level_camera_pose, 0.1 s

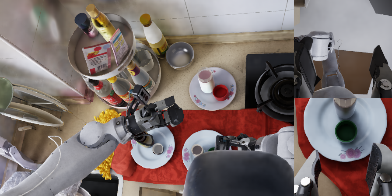R -28 1009 170, -69 71 12, 17 0 99, 57. L -148 798 266, 95 -6 31, -13 -97 19, 62. Camera 1131, -26 90 34, 96 28 0
R493752293431571512517500599057 L463699317595494531487403519062

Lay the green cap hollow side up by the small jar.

done
